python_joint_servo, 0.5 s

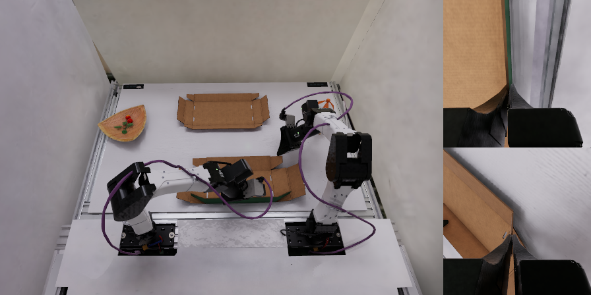R joints -1 107 75 -53 -41 -20, 319 -207 54, 6 65 -76, 39 -72 -58, 2. L joints -67 95 60 -32 10 21, 125 -16 33, 1 -43 -90, -100 -2 0, 3. Camera -181 18 937, 51 1 -86, 0 -100 -1
right.servo_j([-0.016, 1.872, 1.302, -0.928, -0.711, -0.357])
right.gripper.move(0.002)
left.servo_j([-1.162, 1.659, 1.056, -0.557, 0.172, 0.360])
left.gripper.move(0.003)

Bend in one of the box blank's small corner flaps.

right.servo_j([0.089, 1.588, 1.039, -0.689, -0.506, -0.122])
right.gripper.move(0.000)
left.servo_j([-1.164, 1.659, 1.058, -0.556, 0.165, 0.357])
left.gripper.move(0.000)
